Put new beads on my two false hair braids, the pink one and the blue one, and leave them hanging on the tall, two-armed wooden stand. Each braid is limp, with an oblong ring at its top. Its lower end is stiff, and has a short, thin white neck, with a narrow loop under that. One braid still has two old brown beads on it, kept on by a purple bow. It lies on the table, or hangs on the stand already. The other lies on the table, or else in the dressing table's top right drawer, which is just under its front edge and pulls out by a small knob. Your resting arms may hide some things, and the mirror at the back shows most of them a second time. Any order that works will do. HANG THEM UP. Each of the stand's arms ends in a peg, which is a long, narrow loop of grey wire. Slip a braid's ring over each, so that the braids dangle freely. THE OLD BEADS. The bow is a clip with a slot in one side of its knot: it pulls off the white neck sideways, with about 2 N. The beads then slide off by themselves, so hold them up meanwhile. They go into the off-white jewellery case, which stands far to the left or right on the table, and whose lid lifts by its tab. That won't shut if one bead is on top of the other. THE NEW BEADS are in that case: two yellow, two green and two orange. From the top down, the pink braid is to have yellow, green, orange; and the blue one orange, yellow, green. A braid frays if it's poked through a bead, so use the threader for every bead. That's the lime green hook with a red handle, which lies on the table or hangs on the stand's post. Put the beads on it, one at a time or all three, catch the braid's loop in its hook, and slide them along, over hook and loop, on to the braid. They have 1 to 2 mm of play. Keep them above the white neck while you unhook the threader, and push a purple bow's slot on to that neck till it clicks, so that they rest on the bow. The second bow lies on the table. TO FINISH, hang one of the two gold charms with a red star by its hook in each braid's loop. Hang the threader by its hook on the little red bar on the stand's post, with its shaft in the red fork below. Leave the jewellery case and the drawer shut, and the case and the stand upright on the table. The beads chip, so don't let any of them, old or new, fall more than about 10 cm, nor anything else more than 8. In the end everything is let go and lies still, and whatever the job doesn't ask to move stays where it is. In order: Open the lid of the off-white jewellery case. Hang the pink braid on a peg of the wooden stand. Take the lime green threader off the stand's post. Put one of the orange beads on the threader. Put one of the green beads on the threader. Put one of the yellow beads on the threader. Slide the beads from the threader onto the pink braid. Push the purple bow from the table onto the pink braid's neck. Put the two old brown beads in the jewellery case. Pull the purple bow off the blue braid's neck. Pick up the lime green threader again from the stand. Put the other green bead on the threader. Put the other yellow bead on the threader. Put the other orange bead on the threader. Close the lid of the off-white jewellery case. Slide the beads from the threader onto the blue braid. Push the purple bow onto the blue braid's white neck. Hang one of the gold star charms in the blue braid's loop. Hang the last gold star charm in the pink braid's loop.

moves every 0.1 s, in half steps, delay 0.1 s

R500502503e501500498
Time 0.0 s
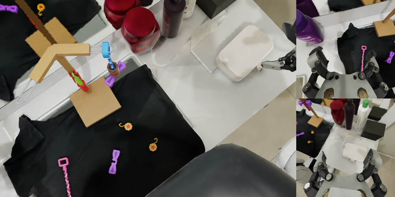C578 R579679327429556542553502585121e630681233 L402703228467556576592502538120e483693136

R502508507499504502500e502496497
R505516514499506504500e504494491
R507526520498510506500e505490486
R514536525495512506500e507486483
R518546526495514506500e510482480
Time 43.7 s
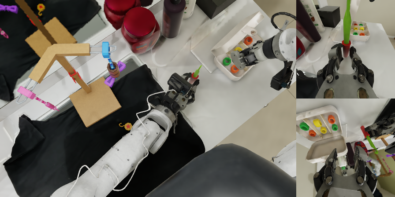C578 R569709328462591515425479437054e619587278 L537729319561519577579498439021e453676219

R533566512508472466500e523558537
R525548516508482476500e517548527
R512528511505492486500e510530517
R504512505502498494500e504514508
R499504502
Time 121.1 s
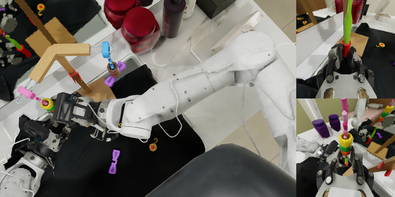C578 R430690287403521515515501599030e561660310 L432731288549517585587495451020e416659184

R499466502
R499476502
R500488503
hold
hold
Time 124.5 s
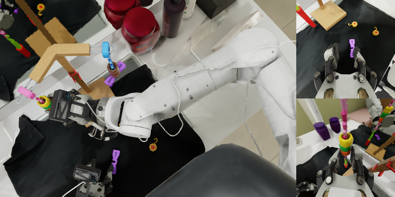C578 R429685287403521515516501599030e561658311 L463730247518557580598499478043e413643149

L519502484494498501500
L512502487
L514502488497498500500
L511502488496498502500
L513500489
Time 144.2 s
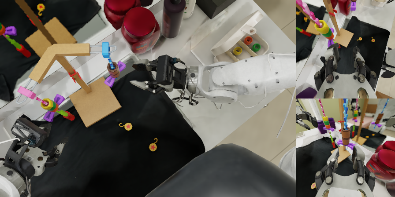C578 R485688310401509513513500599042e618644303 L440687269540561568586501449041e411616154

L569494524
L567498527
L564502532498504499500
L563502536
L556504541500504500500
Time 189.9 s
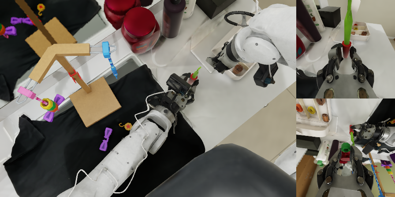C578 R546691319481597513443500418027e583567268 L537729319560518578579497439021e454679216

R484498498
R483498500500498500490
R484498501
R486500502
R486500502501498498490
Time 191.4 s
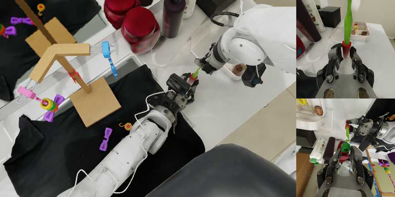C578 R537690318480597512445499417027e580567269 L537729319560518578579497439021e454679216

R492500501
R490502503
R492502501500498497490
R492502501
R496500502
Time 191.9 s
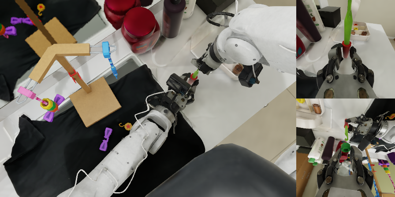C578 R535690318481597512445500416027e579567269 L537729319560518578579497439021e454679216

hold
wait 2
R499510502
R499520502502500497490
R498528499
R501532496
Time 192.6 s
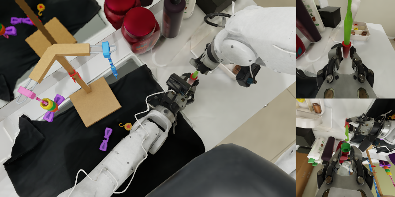C578 R535692319482597513445501416027e577568271 L537729319560518578579497439021e454679216

R501534496
R501522496
R501520496
R501522498
R502526497 L503496500
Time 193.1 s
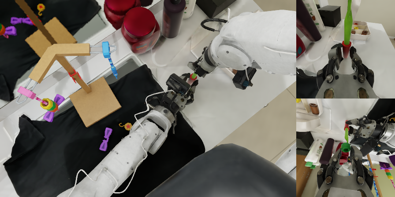C578 R534698319482597513445501416027e574570276 L536730319560519578579497439021e454679216

R504526498 L506490502
R507522498 L508484503
R505522494 L510482503
R500518497 L497512498
R500516497 L494514498
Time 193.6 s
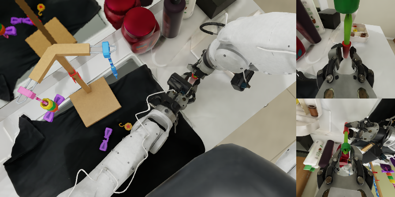C578 R535702319483598513445502416027e572572279 L537728319561517578579497439021e454679216

R500514497 L494510498
R498512499 L497506498
R498512499 L498506499
R497510500
R499510502
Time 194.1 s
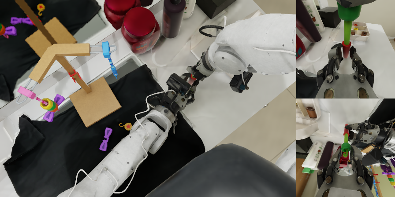C578 R535706318483598513445501416027e571574282 L537729319560518578579497439021e454679216

R499510502
R500508500
R498508499
R498508499
R498508499
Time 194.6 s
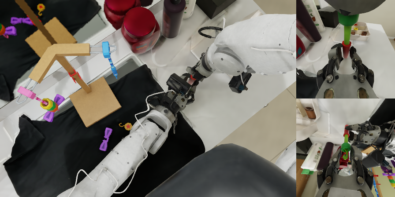C578 R535707319483598513445501416027e570575283 L537729319560518578579497439021e454679216

R500510500
R499510502
R499510502
R497508500
R498504499
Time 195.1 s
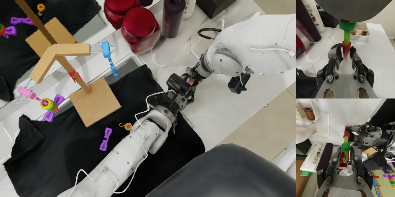C578 R535709319483598513445501416027e569576285 L537729319560518578579497439021e454679216

hold
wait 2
R500502500500500500514
R500502500500500500508
R500500500500500500505
hold
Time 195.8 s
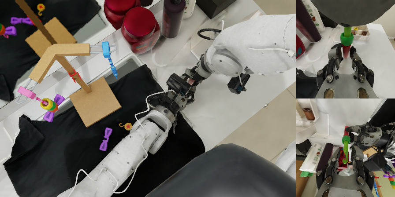C578 R535710319483598513445501416035e569576285 L537729319560518578579497439021e454679216

hold
hold
R500488500
R500476500
R500474500
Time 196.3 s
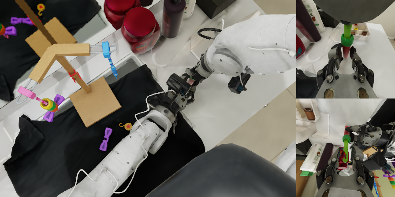C578 R535709319483598513445501416034e570575284 L537729319560518578579497439021e454679216

R501474498
R504472498
R503468500
R503468500
R503468500
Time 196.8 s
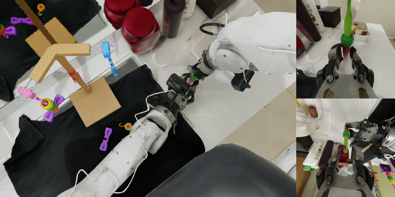C578 R535702318483598513446501416034e573572279 L537729319560518578579497439021e454679216

R503470500
R503476500
R503476500
R503472500
R502474501
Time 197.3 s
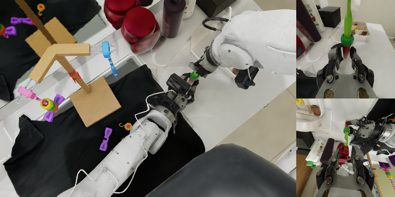C578 R535695318483598513446501416034e576569274 L537729319560518578579497439021e454679216

R500484500
R500494500
hold
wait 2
R511502508500502500500e508502503
R539508528502510501500e530508517
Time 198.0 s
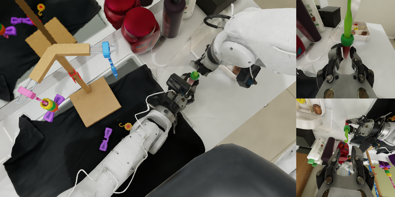C578 R535692319483598513445502416034e579569272 L537729319560518578579497439021e454679216

R576522548502518504500e559518531
R610540553501524506500e584530542
R633562538496528505500e594542544
R638580515492528501500e595552543
R625586492490524500500e586554536
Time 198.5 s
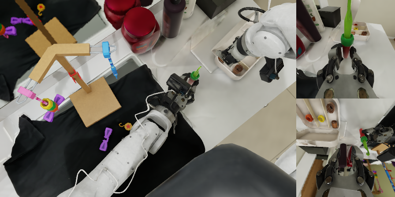C578 R560702328483597516432500426034e594575279 L537729319560518578579497439021e454679216

R595576478490518500500e567548527
R561550478493512500500e541532515
R524522491e518514506
R504504501
R500500503
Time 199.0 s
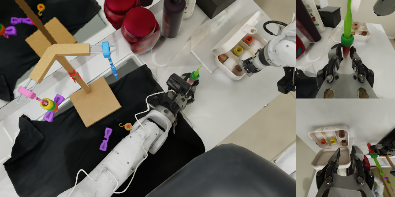C578 R577715325485598512425496434034e607584285 L537729319560518578579497439021e454679216

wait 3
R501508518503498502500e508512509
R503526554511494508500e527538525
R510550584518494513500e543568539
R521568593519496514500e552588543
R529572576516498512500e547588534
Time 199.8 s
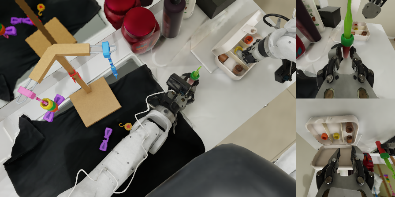C578 R577721338478595521428499431034e612592289 L537729319560518578579497439021e454679216

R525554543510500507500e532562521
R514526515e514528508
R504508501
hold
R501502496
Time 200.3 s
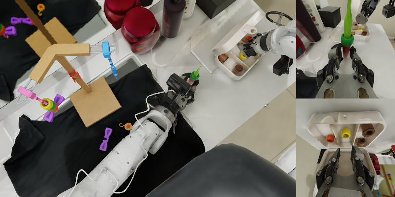C578 R581730347473592528428500430034e618603293 L537729319560518578579497439021e454679216

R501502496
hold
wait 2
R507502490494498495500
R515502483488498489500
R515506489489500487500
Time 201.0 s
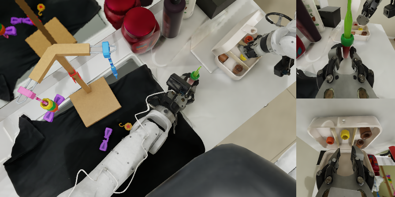C578 R582730345475594524429499430034e617603294 L537729319560518578579497439021e454679216

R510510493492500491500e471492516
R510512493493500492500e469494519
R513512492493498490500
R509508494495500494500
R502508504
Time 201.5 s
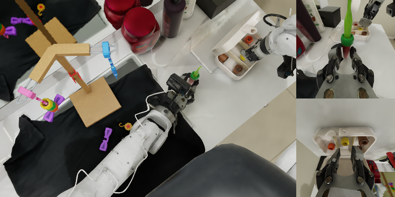C578 R585733342483597516429499429034e613602297 L537729319560518578579497439021e454679216

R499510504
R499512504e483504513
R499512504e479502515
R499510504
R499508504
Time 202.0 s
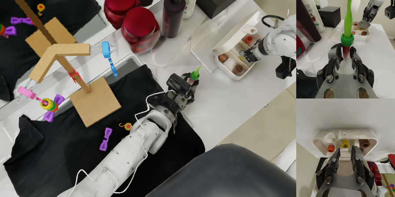C578 R585736342484597516429499429034e610603299 L537729319560518578579497439021e454679216

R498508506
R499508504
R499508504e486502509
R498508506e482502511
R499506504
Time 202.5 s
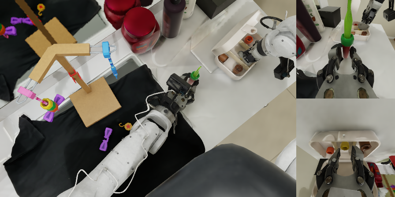C578 R585738342483597516429499430034e609605301 L537729319560518578579497439021e454679216

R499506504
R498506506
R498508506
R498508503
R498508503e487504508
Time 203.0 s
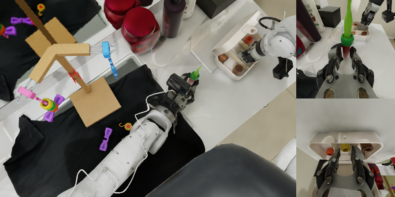C578 R585740343484597516429500430034e608606302 L537729319560518578579497439021e454679216

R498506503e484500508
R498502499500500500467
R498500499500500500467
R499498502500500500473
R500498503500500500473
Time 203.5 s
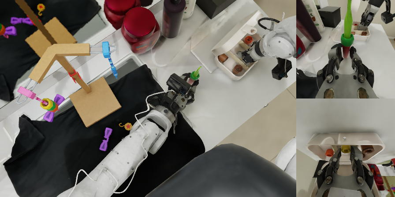C578 R585741343483597516429499429028e606606303 L537729319560518578579497439021e454679216

R499500502500500500473
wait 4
R503490500
R504480498
R501472496
R501470496
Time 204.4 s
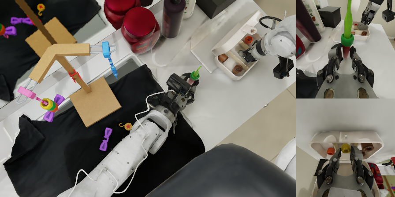C578 R585739343484597516429500430028e606604302 L537729319560518578579497439021e454679216

R502470494
R502470494
R501480496
R501480496
R502478494
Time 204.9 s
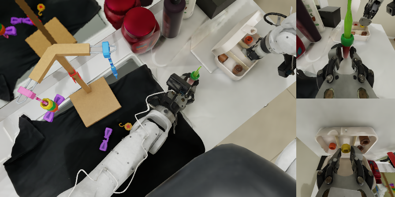C578 R586732342484597516429500430028e605598299 L537729319560518578579497439021e454679216

R500484497
R500494497
R498500496
hold
hold
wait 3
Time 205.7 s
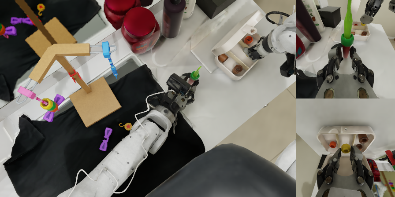C578 R586730342484597516429500430028e604596298 L537729319560518578579497439021e454679216

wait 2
R498490493
R495480486
R494480488
R494480488500498500490
R495478486
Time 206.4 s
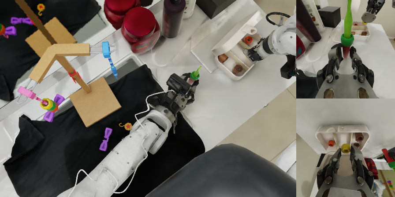C578 R585727339483597515429499429028e604593296 L537729319560518578579497439021e454679216

R492476487501498498490
R491476486
R494478488500498500490
R491478488
R488478489501498498490
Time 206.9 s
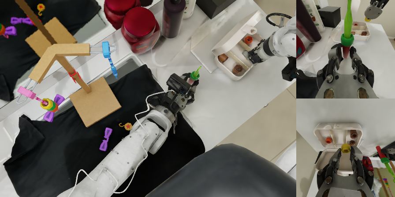C578 R582721335483597515431499428028e602588292 L537729319560518578579497439021e454679216

R484478488503496500490
R484478488
R487480491
R486482492500498500490
R482482491
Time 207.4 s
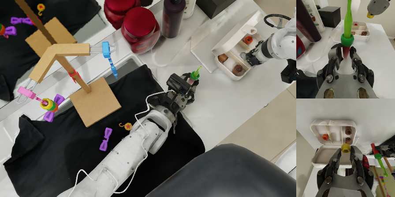C578 R579716332482597515432499427028e600583288 L537729319560518578579497439021e454679216

R480480490500496500490
R480480490
R482480491
R482480491502498501490
R480482493503496500490
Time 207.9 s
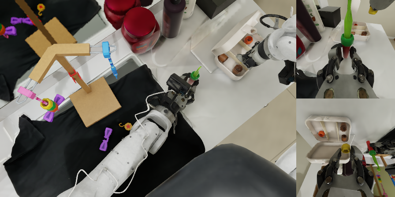C578 R574712329482597514434499425028e599580285 L537729319560518578579497439021e454679216

R479482492
R479480492500496500490
R480482493
R480482493
R479482492500498500490
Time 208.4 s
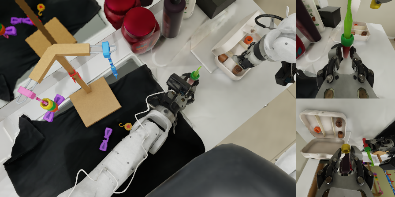C578 R569707327481597514435499424028e597577281 L537729319560518578579497439021e454679216

R479482492503496500490
R477482491
R479482492
R479482495500496500490
R479482495
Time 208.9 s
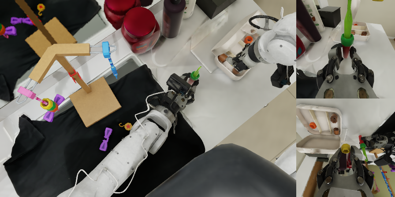C578 R563703324481597514437499422028e596574278 L537729319560518578579497439021e454679216

R479482492
R477482491502496501490
R479484492
R478484493
R478484493501498498490
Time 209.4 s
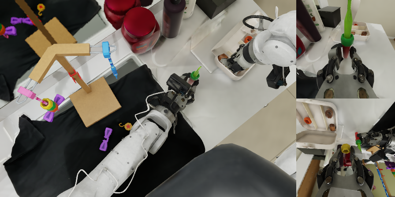C578 R557699321480597513439498421028e594572274 L537729319560518578579497439021e454679216

R478484493501496498490
R478484493
R479484495500496500490
R479484495
R476484495
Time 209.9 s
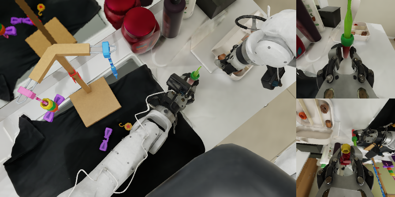C578 R552695319480597513441498419028e593570272 L537729319560518578579497439021e454679216

R474484495502496501490
R476486495
R478488493
R487492498
R487494501501498498490
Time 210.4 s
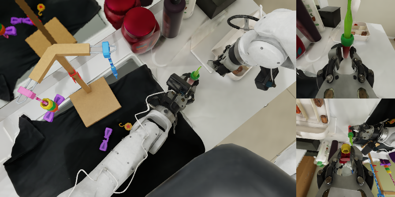C578 R546692318479597512442498418028e592569270 L537729319560518578579497439021e454679216

R484496501
R482496504503498500490
R483498503
R486498502
R488498503500498500490
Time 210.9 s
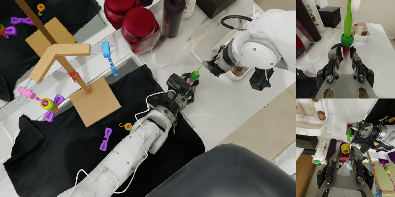C578 R542691317478597513443498418028e591569270 L537729319560518578579497439021e454679216

R489498505
R489498502
R490498500
R492498504
R492500504
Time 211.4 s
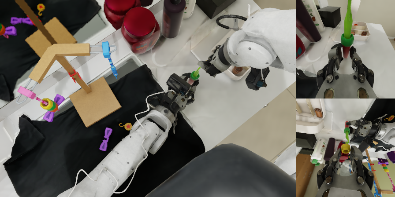C578 R539690317478597512444498417028e589569271 L537729319560518578579497439021e454679216

R492500504501498498490
R492502504
R494502505
R492500504
R492500504
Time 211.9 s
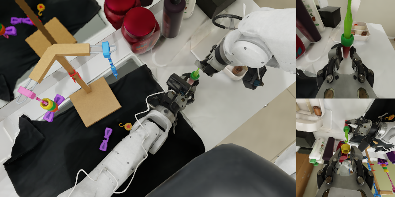C578 R537691317478597512445498416028e588569272 L537729319560518578579497439021e454679216

R492500504
R492502504
R494502505
R496500505
R498500503
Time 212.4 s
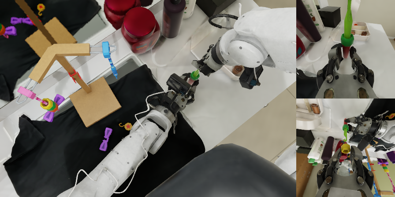C578 R536691318478597512445498416028e587569273 L537729319560518578579497439021e454679216

hold
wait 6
R500510503497498500490
R499518504496498499490
R500526503494500498490
R500530500
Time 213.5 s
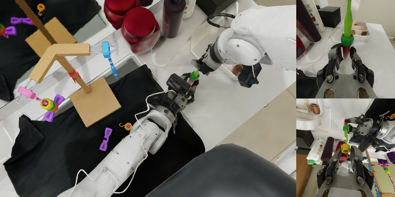C578 R535693319479597511445497416028e586570275 L537729319560518578579497439021e454679216

R500530500496500499490
R501528498
R498526499
R501524498
R501522498
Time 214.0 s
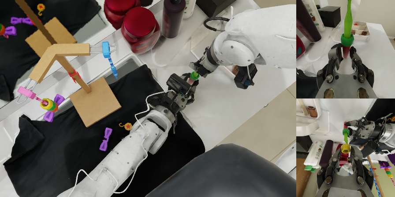C578 R535700319479597509445496417028e583573281 L537729319560518578579497439021e454679216

R500518500
R500516500
R500514500
R500514500
R500512500
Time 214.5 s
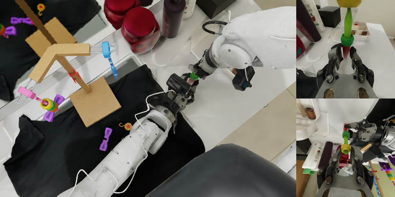C578 R535704318479598509445496417028e581575284 L537729319560518578579497439021e454679216

R500512500
R500510500
R500510500
R500508500
R500508500
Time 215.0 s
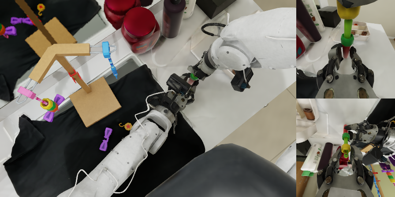C578 R535706318480598509445496417028e580577286 L537729319560518578579497439021e454679216

R500506500
R500508500
R499508502
R500508500
R499508502
